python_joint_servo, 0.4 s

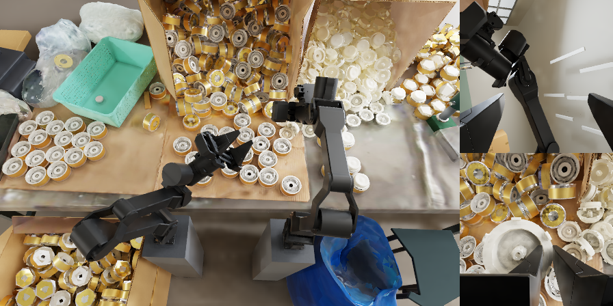R joints -4 77 67 -38 -18 -2, 368 -183 223, 65 27 -71, 17 -96 -22, 7. L joints -41 58 12 78 20 -104, 179 -23 336, 38 -78 50, -19 47 86, 78. Camera -196 4 940, 48 1 -88, 4 -100 1
right.servo_j([-0.075, 1.341, 1.169, -0.669, -0.322, -0.035])
right.gripper.move(0.007)
left.servo_j([-0.719, 1.015, 0.213, 1.370, 0.342, -1.810])
left.gripper.move(0.078)

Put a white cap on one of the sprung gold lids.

right.servo_j([0.095, 1.196, 1.304, -0.935, -0.359, 0.745])
right.gripper.move(0.002)
